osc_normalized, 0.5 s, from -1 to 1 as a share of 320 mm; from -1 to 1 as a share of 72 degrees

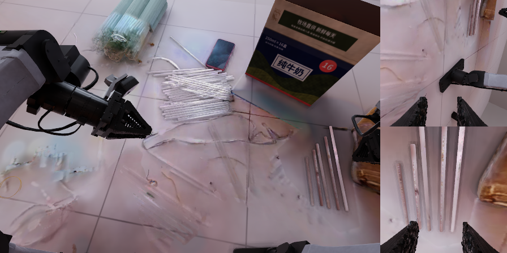R 232 -455 122, -2 2 -100, -18 -98 -1, 40. L 283 86 201, -18 -80 -58, -9 -57 81, 28. Camera 119 -1 570, 43 -3 -90, -3 -100 2

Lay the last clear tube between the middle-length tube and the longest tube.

[0.000, -0.001, 0.001, 0.000, 0.000, 0.000, 0.14, 0.000, 0.000, 0.000, 0.000, 0.000, 0.000, 0.40]
